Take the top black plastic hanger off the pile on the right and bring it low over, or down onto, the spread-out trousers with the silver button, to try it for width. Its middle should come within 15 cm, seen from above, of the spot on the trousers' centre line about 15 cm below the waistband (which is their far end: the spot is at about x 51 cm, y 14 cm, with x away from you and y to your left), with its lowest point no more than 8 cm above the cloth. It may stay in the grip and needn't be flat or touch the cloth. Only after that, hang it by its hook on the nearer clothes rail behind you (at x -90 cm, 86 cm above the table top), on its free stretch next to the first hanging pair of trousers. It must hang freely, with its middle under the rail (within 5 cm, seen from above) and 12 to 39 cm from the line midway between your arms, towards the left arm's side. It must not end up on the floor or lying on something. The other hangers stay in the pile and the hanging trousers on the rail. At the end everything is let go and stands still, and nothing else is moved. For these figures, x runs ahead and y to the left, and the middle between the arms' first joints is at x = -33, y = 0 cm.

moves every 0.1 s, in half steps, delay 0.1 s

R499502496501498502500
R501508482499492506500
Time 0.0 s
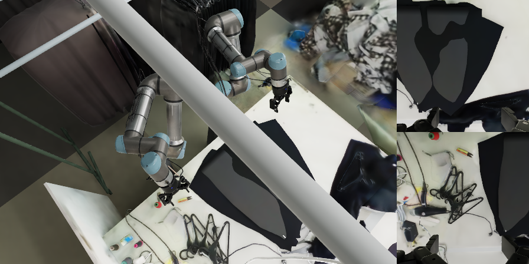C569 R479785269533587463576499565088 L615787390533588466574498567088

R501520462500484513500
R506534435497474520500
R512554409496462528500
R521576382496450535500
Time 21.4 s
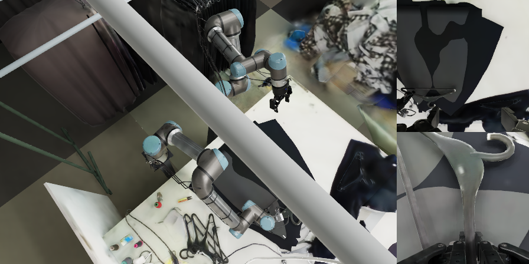C569 R621914249533594510526501404016 L615787390533588466574498567088

R504508505
R501506504
R500506503
R498506501
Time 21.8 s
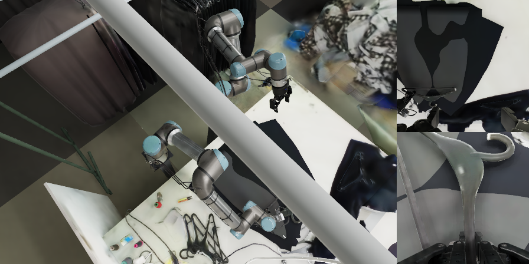C569 R622914249533594512529502404016 L615787390533588466574498567088

R500504500
hold
hold
hold
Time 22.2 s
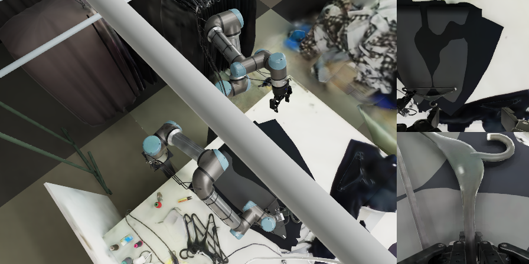C569 R622915250533594512529502404016 L615787390533588466574498567088

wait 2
R490490510500496500490
R480482520500492500490
R461464544499482498490
R448444564499472498490
R429426588498464497490
R415412606498456497490
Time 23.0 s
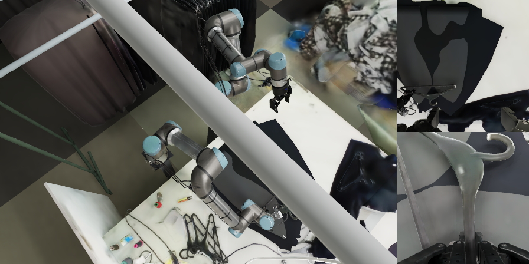C569 R618912254532594514535502406016 L615787390533588466574498567088

R404404619498452497490
R425424596498462497490
R421422602498460497490
R419418606496460495490
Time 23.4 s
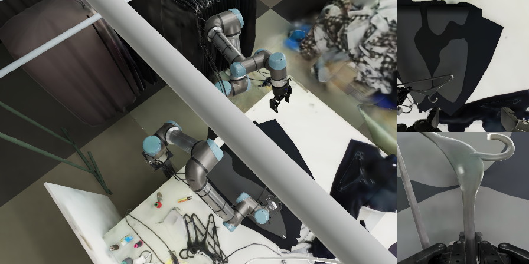C569 R608901266530593519551501414016 L615787390533588466574498567088

R410410617496456495490
R403402628495454494490
R424424602498464494490
R422422603498462494490
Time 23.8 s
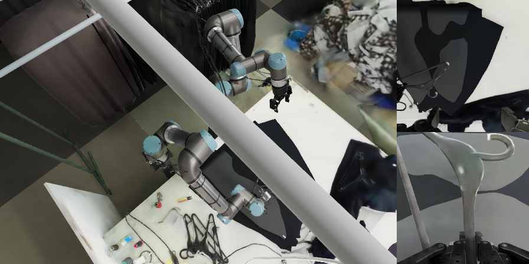C569 R597891279528593522565498424016 L615787390533588466574498567088

R420420607497462492490
R412412619498458491490
R406404628497456490490
R426424601498466491490
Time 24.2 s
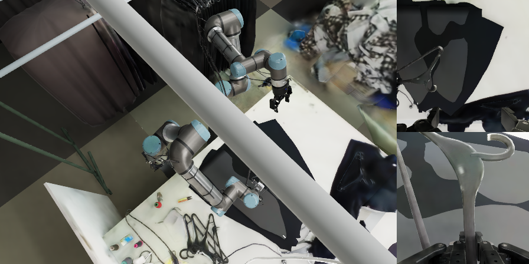C569 R588882291527593526576496435016 L615787390533588466574498567088

R424422605498466491490
R422420609498466491490
R413412620499464488490
R407404630499462488490
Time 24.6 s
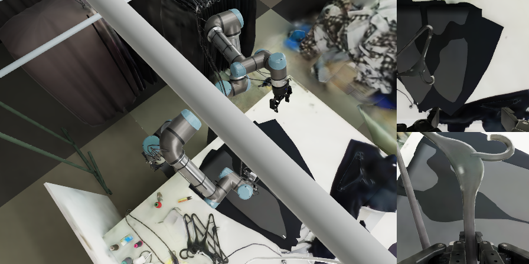C569 R578872304527592529584492447016 L615787390533588466574498567088

R427426602500470490490
R425424606500468490490
R423422610499468488490
R414412622500466487490
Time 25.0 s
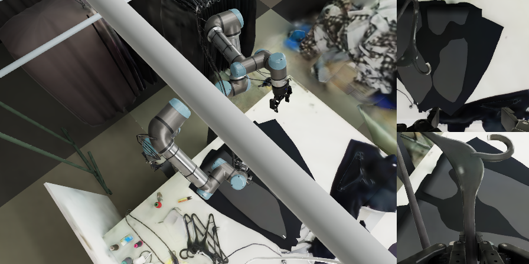C569 R569862317526591533591488459016 L615787390533588466574498567088

R408406631501464484490
R428426604502472489490
R425424606502472489490
R423422610502472489490
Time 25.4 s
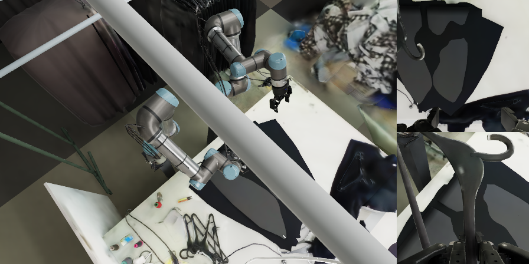C569 R559851331527589536594483472016 L615787390533588466574498567088

R417414622502470486490
R410406633504470485490
R429426606503476488490
R428424607503476488490
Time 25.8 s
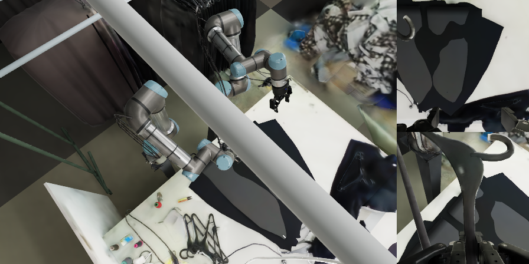C569 R550841345527588540596479483016 L615787390533588466574498567088

R426422611503476488490
R417414622504474485490
R411406632505472484490
R429428606505478486490
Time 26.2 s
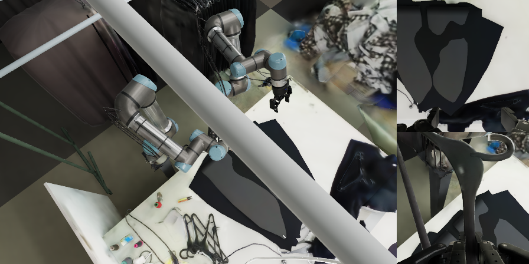C569 R540830360527585545596473493016 L615787390533588466574498567088

R428426607505478486490
R426422611505480486490
R418414624506478485490
R412406633508476484490
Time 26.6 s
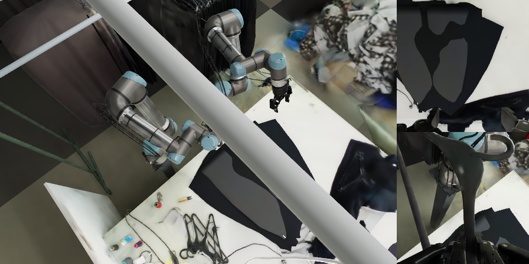C569 R532822371528583548595468500016 L615787390533588466574498567088

R429428606506482488490
R429424608506482485490
R426420611506482485490
R420412623508480484490
